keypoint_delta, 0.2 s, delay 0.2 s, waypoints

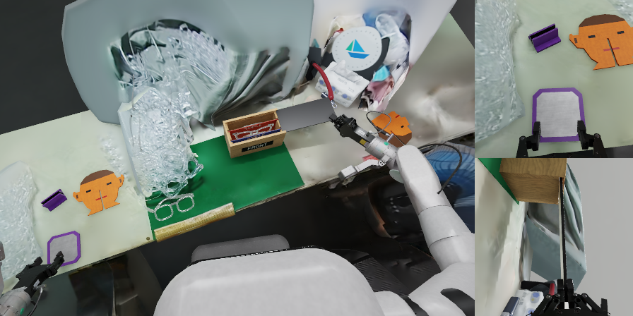R 307 730 429, -74 7 67, -12 -99 -3, 4. L -522 772 5, -17 77 61, 97 0 26, 50. Camera 844, 0 93 37, 100 0 0

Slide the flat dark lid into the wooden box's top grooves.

R497500513492495491493504491 L500500500495501498504500501
